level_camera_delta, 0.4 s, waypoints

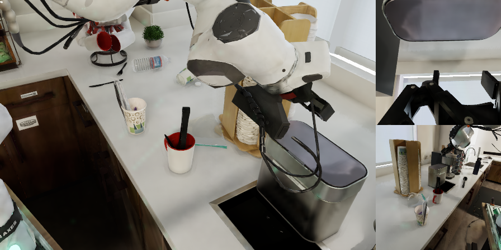R 287 399 593, 64 68 36, -47 -2 88, 60. Camera 749, 1 61 80, 100 -1 0

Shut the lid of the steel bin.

R444492484496499500524
